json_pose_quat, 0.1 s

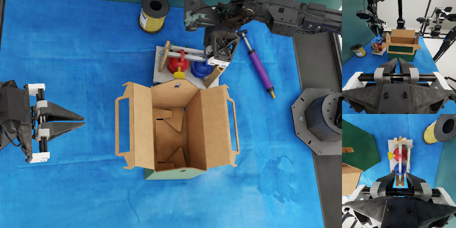R 161 -88 143, 3 15 -99, 99 -13 1, 29. L -50 227 192, 11 -97 -24, -99 -11 0, 1. Camera -249 189 892, 29 -22 -93, -5 -98 21
{"right": {"position": [0.161, -0.088, 0.143], "rotation": [0.045, -0.749, -0.658, -0.059], "gripper": 0.029}, "left": {"position": [-0.050, 0.227, 0.192], "rotation": [0.413, 0.587, -0.524, 0.459], "gripper": 0.001}}

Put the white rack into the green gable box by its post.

{"right": {"position": [0.159, -0.083, 0.147], "rotation": [0.056, -0.748, -0.659, -0.057], "gripper": 0.030}, "left": {"position": [-0.050, 0.227, 0.191], "rotation": [0.412, 0.586, -0.525, 0.459], "gripper": 0.002}}
